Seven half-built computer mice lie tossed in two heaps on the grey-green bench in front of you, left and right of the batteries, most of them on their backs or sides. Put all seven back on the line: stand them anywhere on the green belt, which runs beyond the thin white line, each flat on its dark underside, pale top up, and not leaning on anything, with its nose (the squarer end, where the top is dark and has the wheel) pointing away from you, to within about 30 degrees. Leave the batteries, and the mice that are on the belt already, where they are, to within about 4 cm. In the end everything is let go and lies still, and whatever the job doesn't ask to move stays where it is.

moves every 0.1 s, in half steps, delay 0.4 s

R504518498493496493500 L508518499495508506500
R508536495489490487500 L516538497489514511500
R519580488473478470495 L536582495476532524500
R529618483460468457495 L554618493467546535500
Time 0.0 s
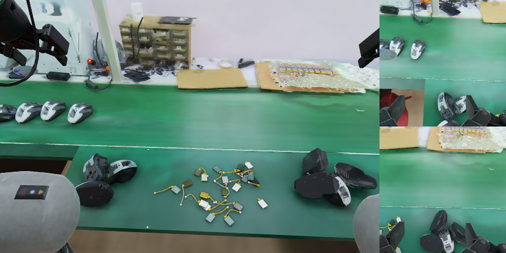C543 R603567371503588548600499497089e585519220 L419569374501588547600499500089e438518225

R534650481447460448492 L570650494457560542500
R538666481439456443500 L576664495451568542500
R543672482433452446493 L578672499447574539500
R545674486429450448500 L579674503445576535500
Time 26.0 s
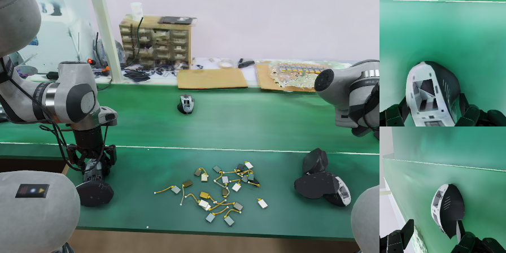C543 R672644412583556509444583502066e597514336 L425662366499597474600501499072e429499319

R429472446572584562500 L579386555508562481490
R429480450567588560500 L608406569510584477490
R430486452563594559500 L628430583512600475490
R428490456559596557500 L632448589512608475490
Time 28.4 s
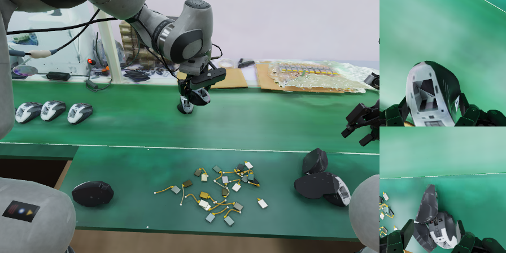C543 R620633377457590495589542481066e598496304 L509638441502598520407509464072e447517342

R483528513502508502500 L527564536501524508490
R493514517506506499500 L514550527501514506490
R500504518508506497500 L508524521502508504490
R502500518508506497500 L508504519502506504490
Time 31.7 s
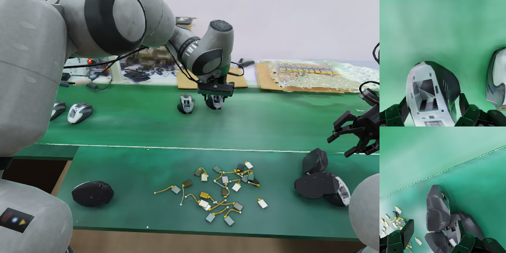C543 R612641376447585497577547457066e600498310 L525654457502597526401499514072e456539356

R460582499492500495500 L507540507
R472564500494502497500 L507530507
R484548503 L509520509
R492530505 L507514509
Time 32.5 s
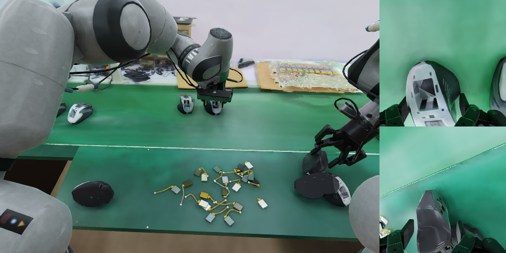C543 R604655376452588495580541456066e599501317 L525661456501597524401498513073e458543357

R499508506498498500460 L506512505504500498512
R499508506498498500460 L506494501
R499508506498498500460 L504478500
R498510504498498500460 L495448484502496498500
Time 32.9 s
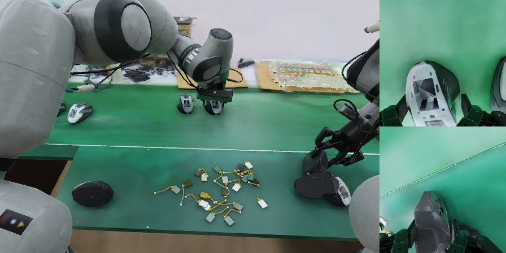C543 R604655376452588495580541456050e600502318 L525661456501597524401498513082e458544357

R500510502 L483422467500492496500
R502510500 L454406430494476497500
R502510500 L423402394486462497500
R502496500 L390408363482450500500
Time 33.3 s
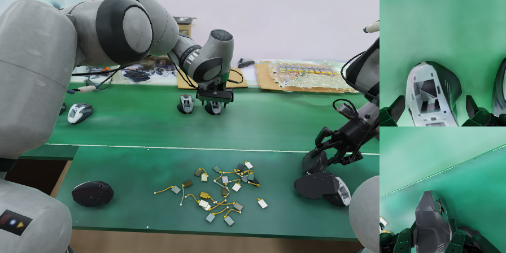C543 R604655376452588495580541457047e600502318 L525662457501597524401498513089e458543357

R502480500 L370416343478442502500
R504444500 L359430327478436504494
R504408500 L354440320478432506494
R512382505497498492490 L352450316481430508493
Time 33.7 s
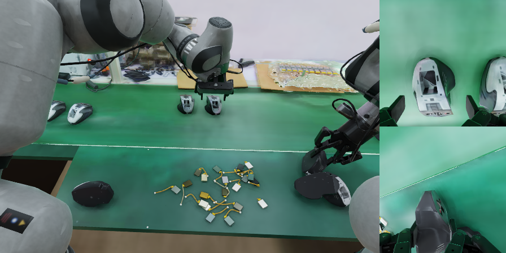C543 R604655376452588495580541457047e599502318 L522651453501598522400500503089e455534353

R521366510499498484490 L352456316481430510500
R538378523499492466490 L352460316483430513500
R551398532498488454490 L354462318485430515500
R564426541497486442490 L354468322487430517500
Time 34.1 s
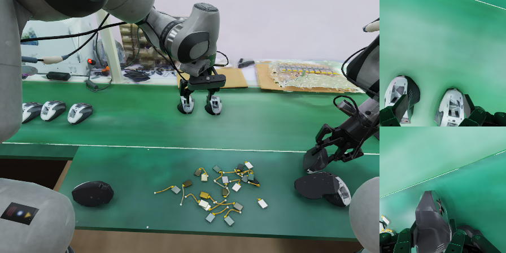C543 R605652377453588494581541458047e598500316 L505642435496599510404499473083e448517343

R575450550497484436490 L354472324490428519500
R583470557496482432490 L351476326490428523494
R586482563496482430490 L351478326492428525494
R588490569494482430490 L353478328492430527493
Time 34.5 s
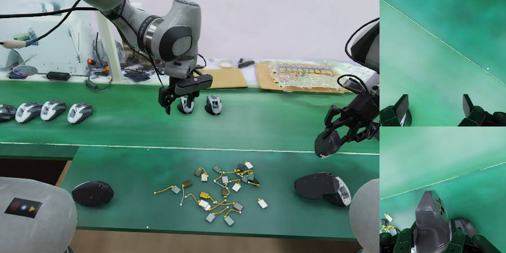C543 R611637383468594492589527463047e595496307 L487637414490599497418490444081e443505329

R589494573494482430490 L355478330494430529500
R591496577492484432490 L357478332497430530500
R593496578490484433490 L357480332497432532500
R597494576486484431490 L368492343499438530500
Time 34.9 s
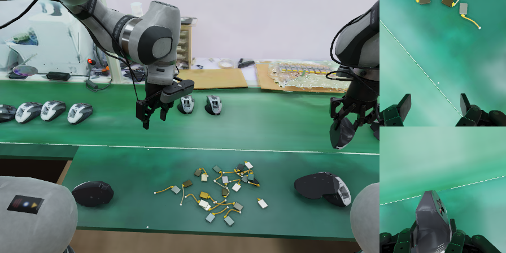C543 R623633390503599487596494474047e592496307 L468634393484597484443477421075e440497315

R603490573484486429490 L379504354501446530500
R603488575484488427490 L405528380502460522500
R603486577484488427490 L423548402504474518500
R594496570484490433490 L444550431505484514500
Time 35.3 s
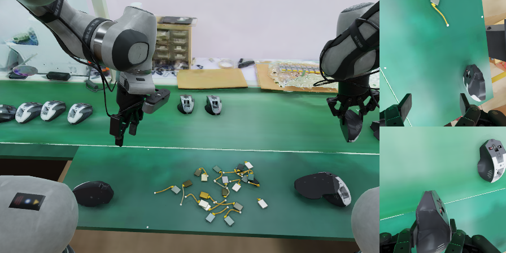C543 R634633400537592486591462486047e592500316 L449632372478593472474467409074e439493301

R586506565487492439490 L458550453507492511500
R566526548492496455490 L469534471507496509500
R551540536495498466490 L476524480507498507500
R536534523500502478490 L479516486506498505500
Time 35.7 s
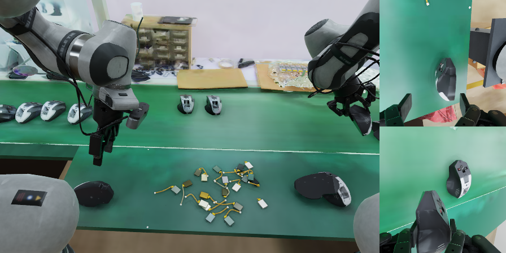C543 R646634409566573483575433500047e589508330 L438635357476591465495463407074e438492293

R529522516503502484490 L481514488506498505500
R523498514503502488490 L481514486506498505500
R519480510505502490490 L481514486504498506500
R517470509505502492490 L481514486504498506500
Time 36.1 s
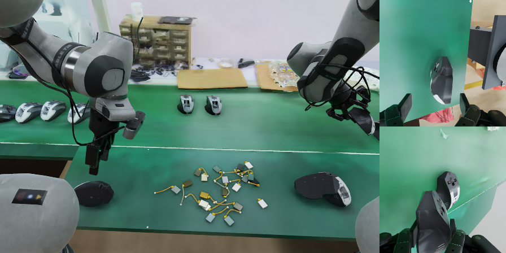C543 R653642415579559482561421507047e586519342 L436638354475590465497463407074e438492294

R517468507505502492490 L481512486504498506500
R516468505505502492490 L481512486504498506500
R516470503503502492490 L481512486504498506500
R516470501503502492490 L481512486504498506500
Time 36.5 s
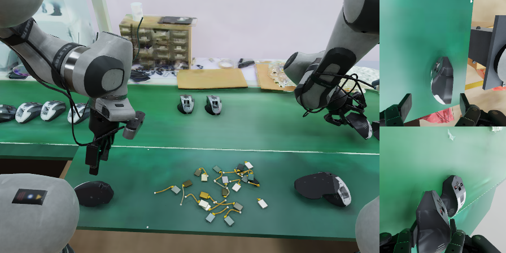C543 R654648416580557481559420508047e586524346 L436638354475591466497464407074e438492294

R516470501503502492490 L481512486504498506500
R516470501503502492490 L483512487504498506500
R516470501503502492490 L489506491504500506500
R516470501503502492490 L496502494
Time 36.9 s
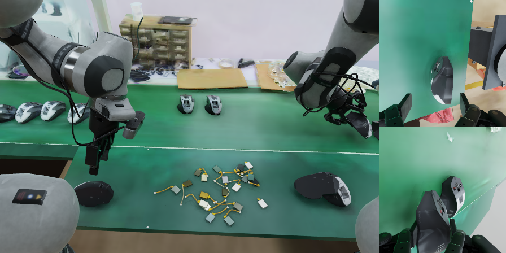C543 R654647417580557482559420508047e586524346 L435638354475591466497464407074e437492294

R512474501503502494490
R508480499504502496490
R502486498 L500496500
R500490496 L500496500
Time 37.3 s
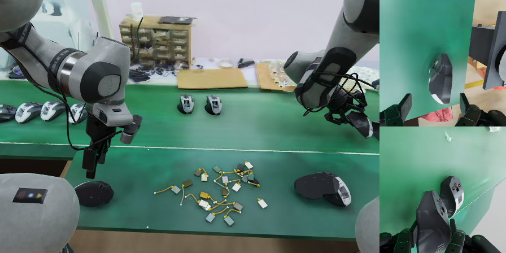C543 R655646417581556482558419508047e586524346 L433640353474590466499465406074e437492294

R500490496 L498496500
R500492496 L498496498
R498492496 L498496498
R498494496 L498496498
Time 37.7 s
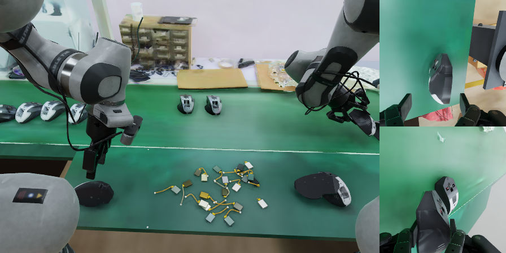C543 R656645417582555482556418506047e586524346 L433640353473590467499465406074e438492294

R498494496
R498494496
R498494496
R498494496
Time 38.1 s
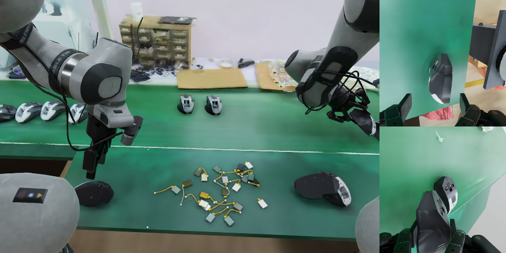C543 R657644417582554482556417506047e586523346 L433640352473590467499466406074e438492293

R497496494
R497500494
R497502494
R499502494
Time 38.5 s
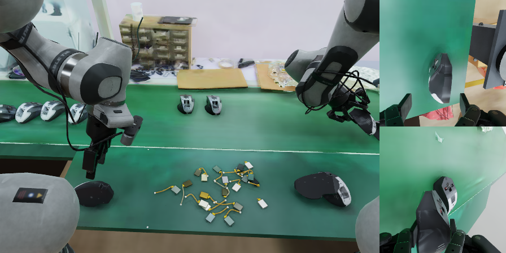C543 R657644418582554482556417506047e586523346 L433640352473591467499466406074e438492293

R499502494
R499502494
R497510494 L498510496500498496500
R497516494 L493518493499498494500
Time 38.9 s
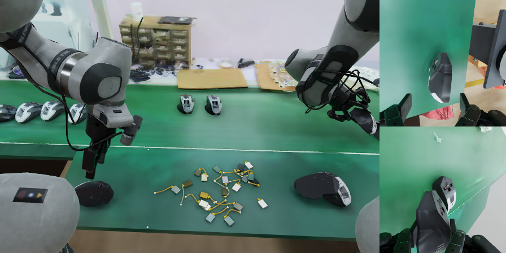C543 R657643417582554482556417506047e586523346 L433640352473591468499466406074e438492292

R497530494498498502490 L487538485501498490500
R498544498 L482556477501500488500
R496552500 L480568474499500488500
R496558504 L479576472497502490500
R497552510 L484570477495502492500
R497544514 L488562483496502494500
R499534516 L493548491
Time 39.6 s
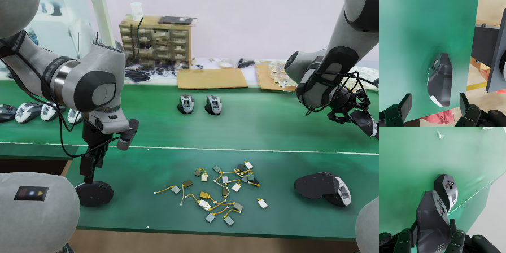C543 R657645416582554481556417506047e586523346 L431644350476592469499468405074e437492293

R500526520 L496538494
R502518520500498504518 L498526498
R506514522500498504518 L500518500
R506514520500498504518 L500512502498498500460
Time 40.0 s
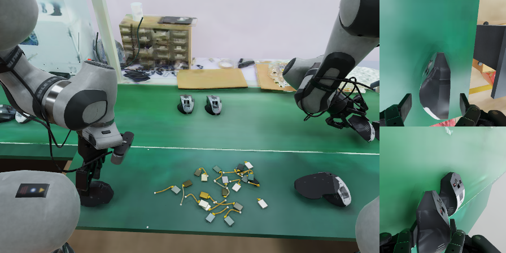C543 R656649414582553480555417507047e586525347 L428652347478593470497468405074e436493299

R506516518500498504511 L500508502498498500460
R499518514 L500508502498498500460
R493518511 L500508502498498500460
R477518510 L500510502498498500460
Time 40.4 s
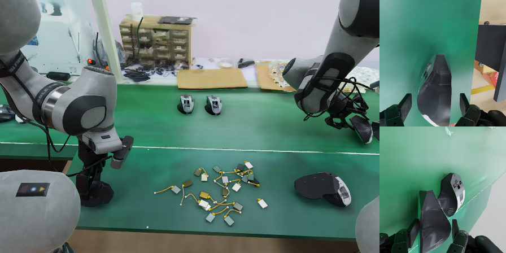C543 R656649415582553481555417507058e586526348 L428655346478593469497468405073e435493303

R460518507 L500510502498498500460
R446516505 L498510502498498500460
R438514499 L498510502498498500460
R435506492 L498510502
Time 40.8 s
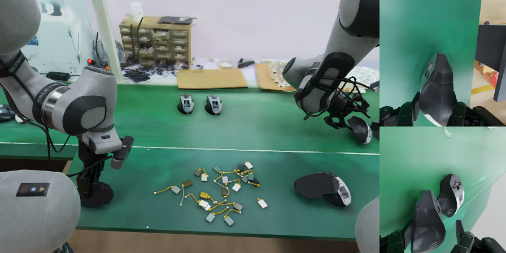C543 R656649415582553481555417507065e586526348 L428655346478593469497468405046e435493303

R435498488 L498510502
R438472483499504506500 L498496504
R440448479497502506500 L499480506498496500490
R430430458487494513500 L494448529501482512490
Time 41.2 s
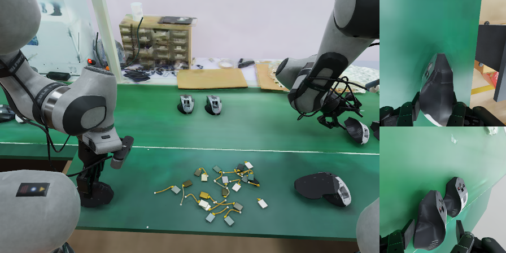C543 R650650417583553483555417508065e583525347 L428655346478593469497468405046e435493303

R416422437477486518500 L490416551506468524490
R397430402464472525506 L486398592514444543490
R381442376452462530506 L486394622521428558490
R371462354447454533509 L486412642528416570490
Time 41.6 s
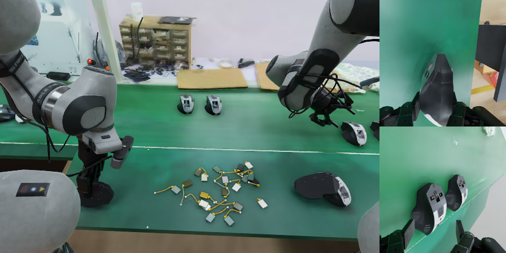C543 R641645417583553483554417508065e580522345 L428655346478593469498468405046e435493302

R368474345443448535500 L483432654533412575490
R368486345443444533507 L483458658537410577490
R366492347445442535500 L484478660541408577490
R367498353447440535506 L486494664545410576490
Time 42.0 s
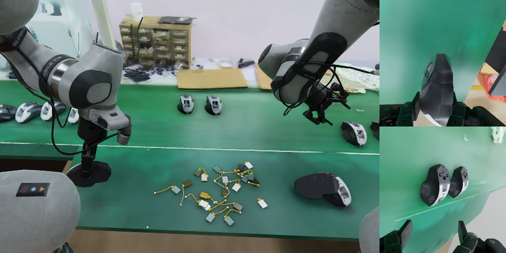C543 R627635407581557486559425529071e579510333 L424642358468590470530480407046e436493299

R365500357447438535500 L484502666549414576490
R368508361451436532508 L482508666555418578490
R368516365453434532500 L480512666561420577490
R387534379458440530506 L481526654558430573490
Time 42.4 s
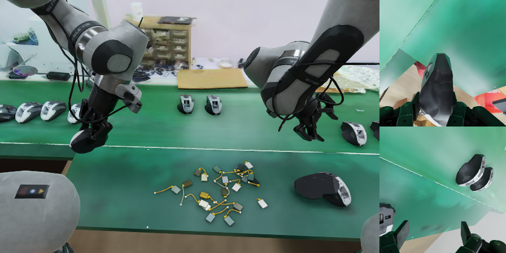C543 R608632385577563489554445564078e577500316 L420631380448580472568520429046e436496312

R405548394462446525500 L484536640554440568490
R450562428474462520500 L491560603538458549490
R484570455481476518500 L496578571523472534490
R504564480487488513500 L497574540510482521490
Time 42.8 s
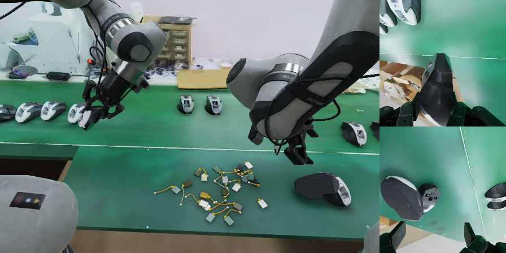C543 R589633365571570495535471589086e577494300 L417630402432567470573562473046e438508333

R512556497491494511500 L498560522503490514490
R505542508495498510500 L499534514499494508490
R497532512497500510500 L501514510497496506490
R491522513499500510500 L501502508496496504490
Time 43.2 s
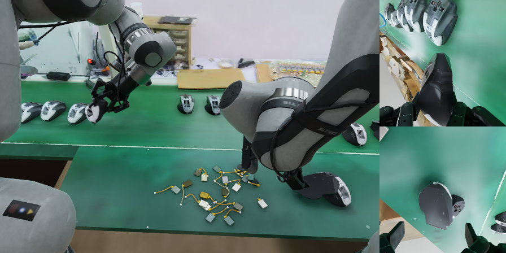C543 R582640352567574500518484597089e576493295 L415637416424558469560580503046e442521348

R489518513499500508500 L501498506496498504490
R489516513499502508500 L500500502496498504490
R489516513499502508500 L500502500494498504490
R489516513499502508500 L500502500494498504490
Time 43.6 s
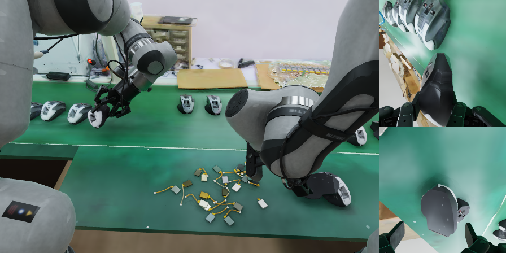C543 R585644351567575499516487598089e576493297 L415643418424556468558582506046e443527352

R489516513499502508500 L500502500494498504490
R489516513499502508500 L502502500494498504490
R489516513499502508500 L502502500494498504490
R491514513499502508500 L502504500496498504490
R493512511 L502504500
R495506508
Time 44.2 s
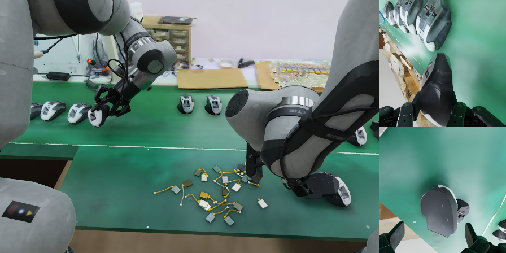C543 R585644351566575500515487598089e576494297 L414643418424556468557582506046e443527352

R497504506
R496502504
R496502504 L502504500
R496500504 L502504500
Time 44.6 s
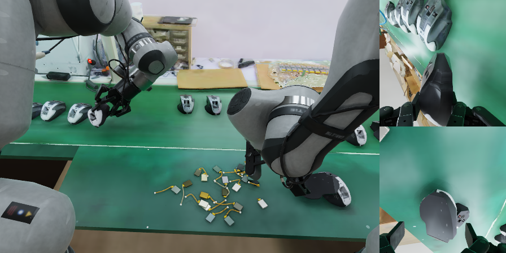C543 R584646352564577499517487598089e576494298 L415643418423555468557582506046e444528352

R496500504 L502502498
R496500504
R496500504
R496500504 L502500496
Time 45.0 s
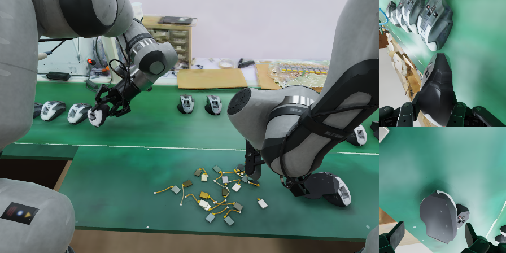C543 R584646352564577499517487598089e576494299 L414643419422554467555583506046e445529353

R496500504 L502500496
R498500504 L502500496
L502500498
L502500498
L502498498
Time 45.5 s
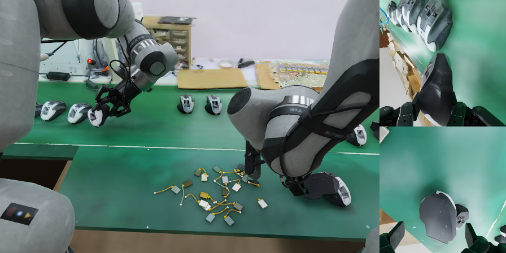C543 R584646352564577499517487598089e576494299 L414643419422553467555583506046e445529353

hold
hold
R506508497 L502506496498500496490
R510516497 L502514496496502496490
